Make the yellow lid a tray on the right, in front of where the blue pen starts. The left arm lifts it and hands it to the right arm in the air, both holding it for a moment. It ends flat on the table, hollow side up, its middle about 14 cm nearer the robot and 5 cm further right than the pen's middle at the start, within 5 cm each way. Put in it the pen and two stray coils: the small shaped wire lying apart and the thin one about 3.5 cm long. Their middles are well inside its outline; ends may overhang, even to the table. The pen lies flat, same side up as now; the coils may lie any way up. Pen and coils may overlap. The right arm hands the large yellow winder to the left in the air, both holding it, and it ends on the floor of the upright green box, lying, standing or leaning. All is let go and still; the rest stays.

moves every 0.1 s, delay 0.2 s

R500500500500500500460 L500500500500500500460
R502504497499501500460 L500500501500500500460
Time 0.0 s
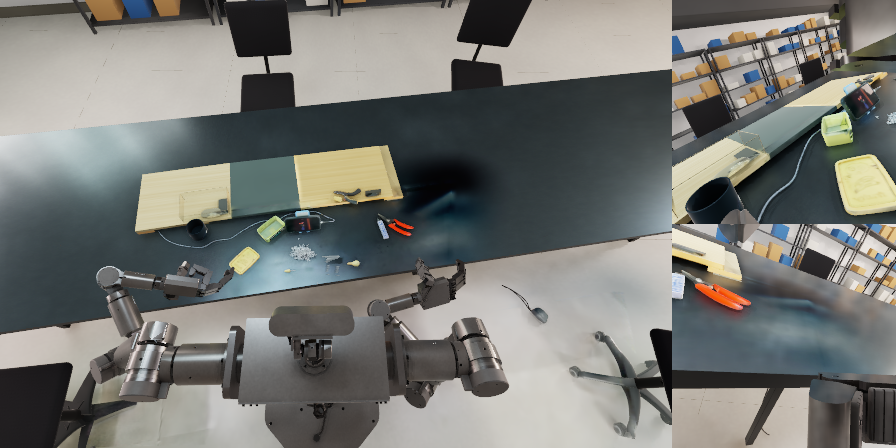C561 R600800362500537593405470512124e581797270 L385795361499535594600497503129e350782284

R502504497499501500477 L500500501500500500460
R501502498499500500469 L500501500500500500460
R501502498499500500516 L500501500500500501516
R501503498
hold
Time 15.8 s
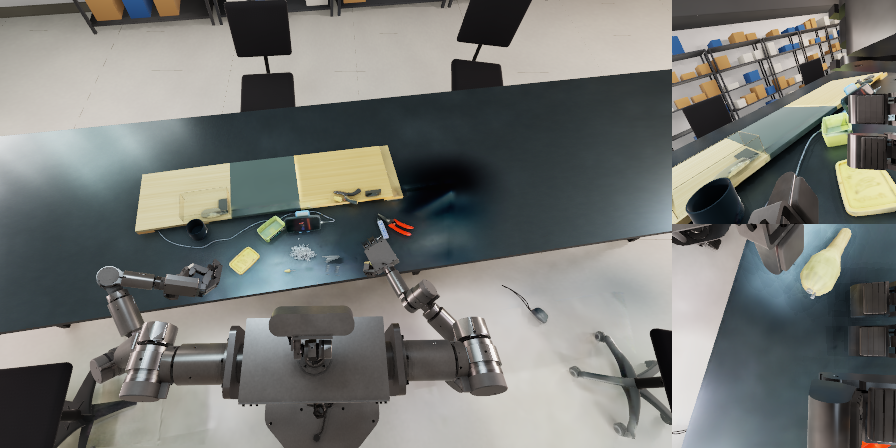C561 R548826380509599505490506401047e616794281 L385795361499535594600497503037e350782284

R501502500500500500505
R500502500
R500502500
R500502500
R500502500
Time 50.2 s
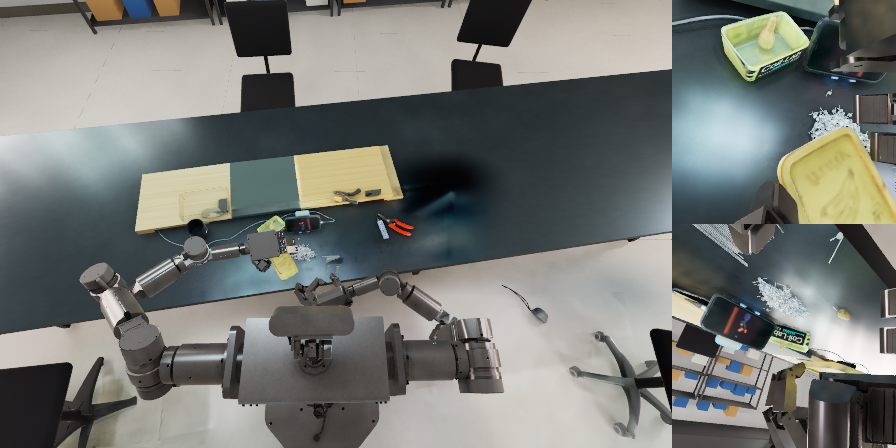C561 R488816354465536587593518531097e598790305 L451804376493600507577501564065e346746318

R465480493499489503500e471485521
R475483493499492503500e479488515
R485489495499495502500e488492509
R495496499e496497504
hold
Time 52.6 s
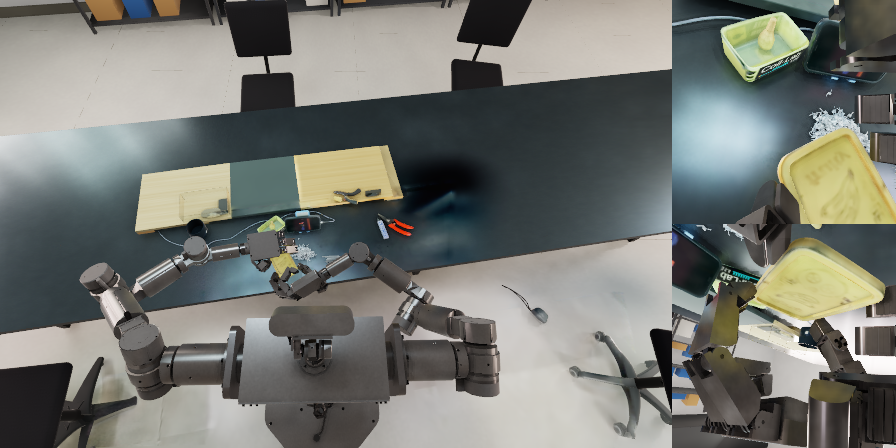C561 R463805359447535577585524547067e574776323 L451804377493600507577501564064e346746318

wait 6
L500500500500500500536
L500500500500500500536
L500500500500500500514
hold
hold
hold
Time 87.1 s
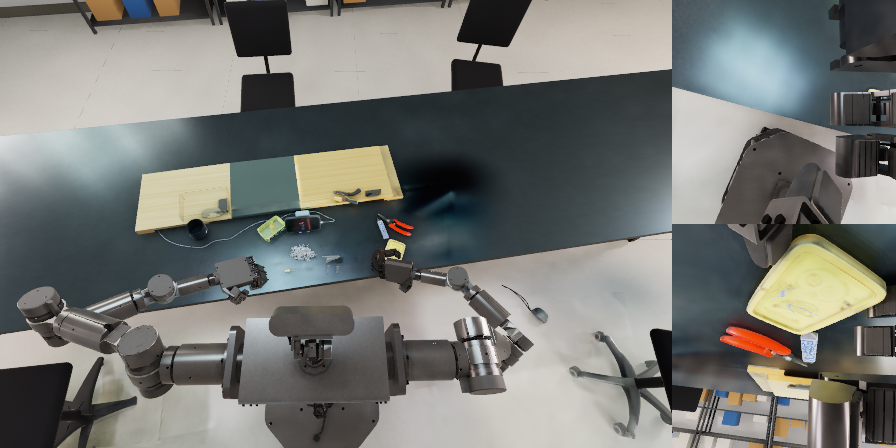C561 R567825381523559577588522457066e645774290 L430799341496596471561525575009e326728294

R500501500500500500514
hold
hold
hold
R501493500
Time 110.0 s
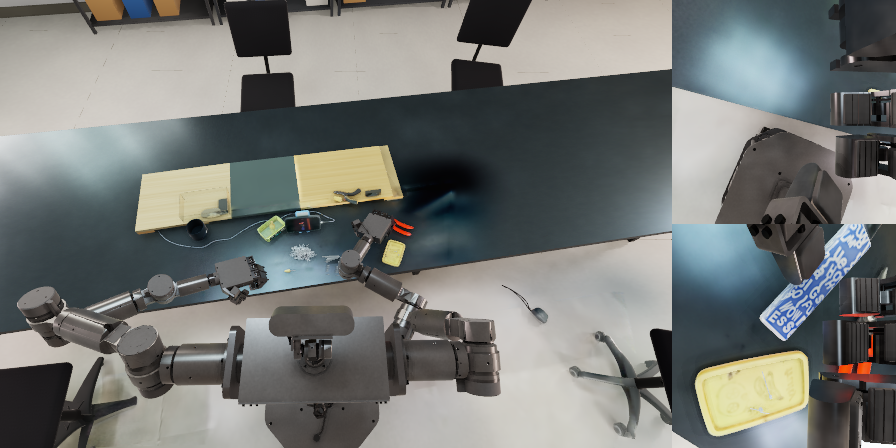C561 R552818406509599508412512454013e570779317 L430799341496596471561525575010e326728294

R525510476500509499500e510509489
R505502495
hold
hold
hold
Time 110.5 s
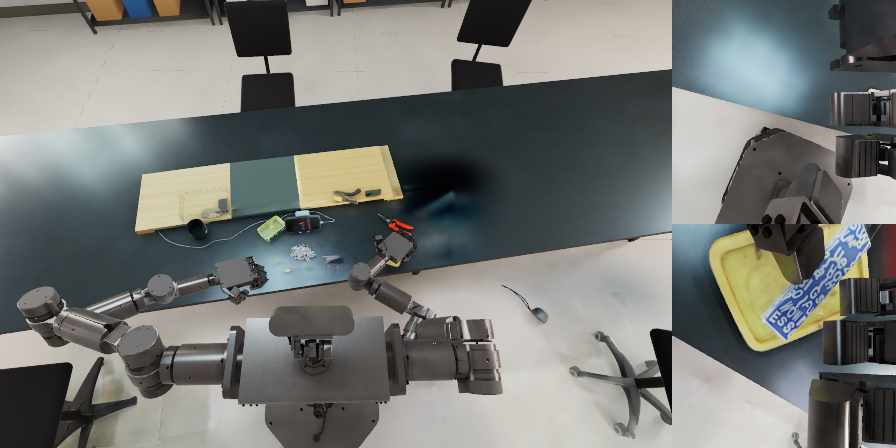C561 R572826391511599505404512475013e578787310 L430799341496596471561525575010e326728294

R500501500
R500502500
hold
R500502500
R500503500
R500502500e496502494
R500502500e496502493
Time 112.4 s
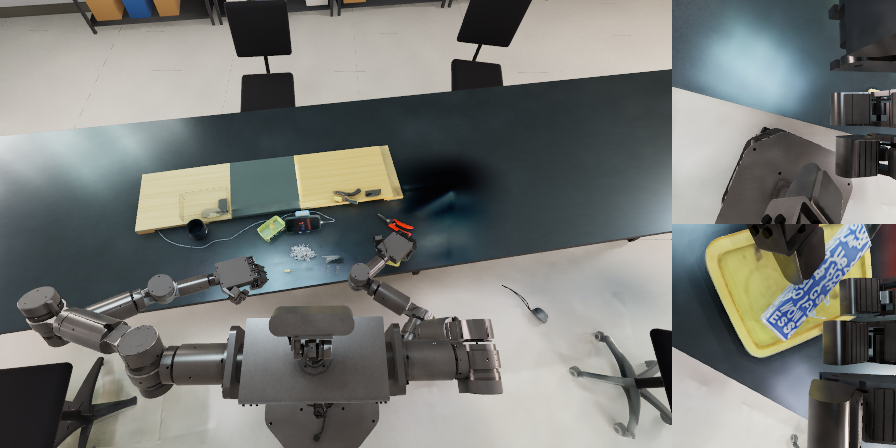C561 R571827391512599506404513475013e576787308 L430799341496596471561525575010e326728294

R500496500500500500511
R501495500
R500487500
R500480500
R495471500
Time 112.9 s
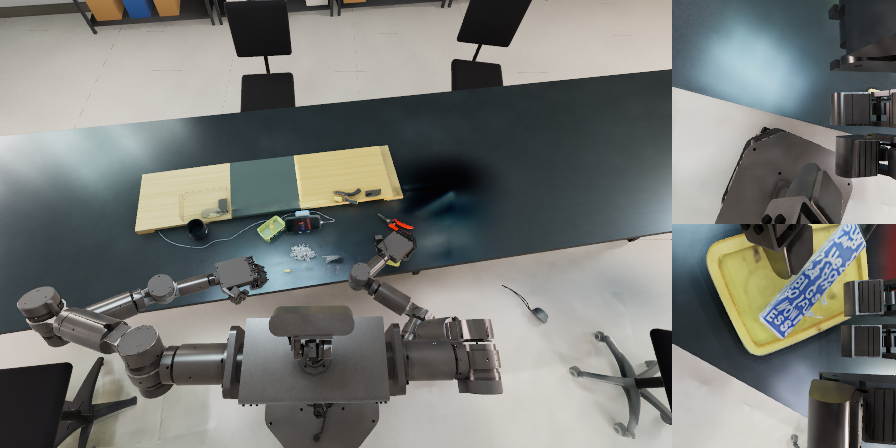C561 R571826391511599506404512475033e576787308 L430799341496596471561525575010e326728294

R490464499e491498500
R488461500e487496500
R488461500
R493478500
R498494501
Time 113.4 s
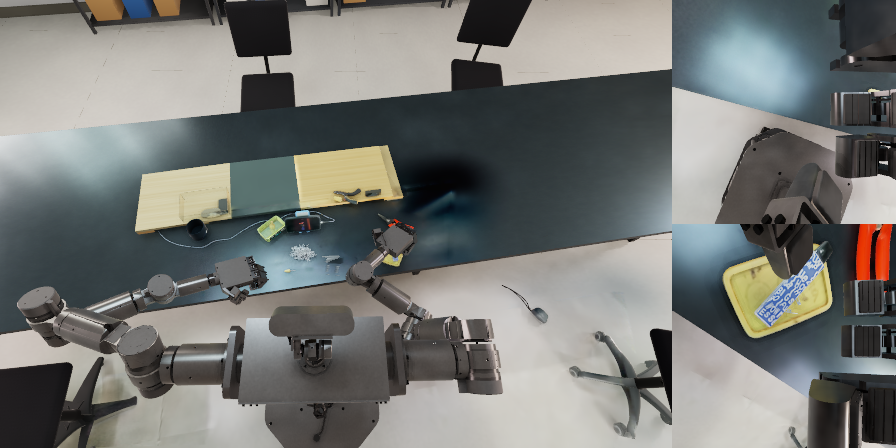C561 R568809390512599505404513475033e574786309 L430799341496596471561525575010e326728294

hold
hold
hold
hold
hold
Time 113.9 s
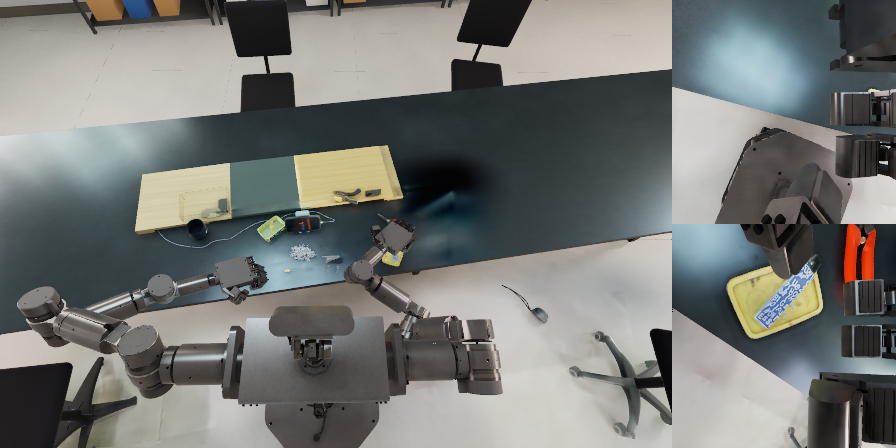C561 R566805391511599506404513475033e573785310 L430799341496596471561525575010e326728294

hold
hold
hold
hold
hold
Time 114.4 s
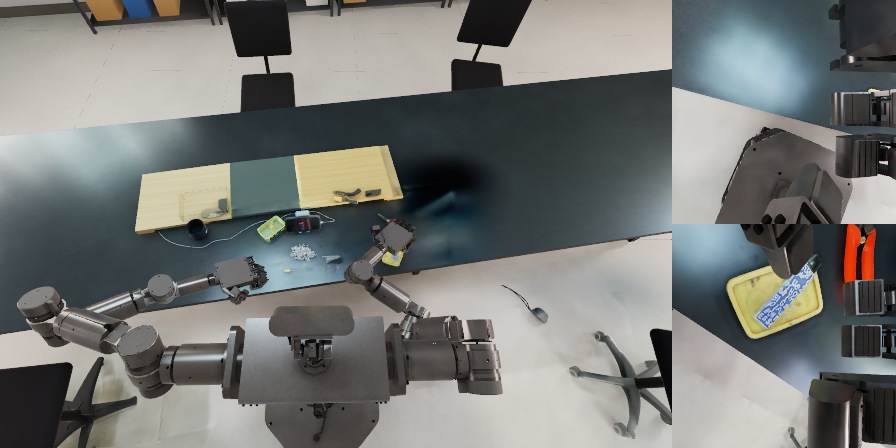C561 R566805391511599506404513475033e573785310 L430799341496596471561525575010e326728294

hold
hold
hold
hold
hold
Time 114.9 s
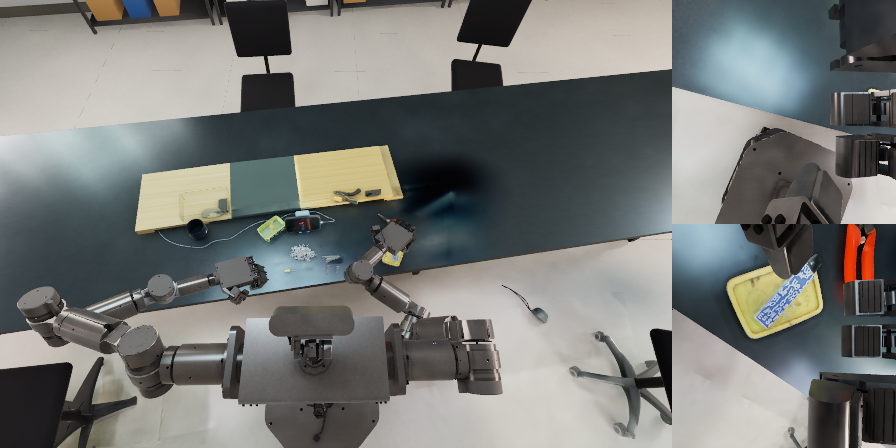C561 R566805391511599506404513475033e573785310 L430799341496596471561525575010e326728294

done
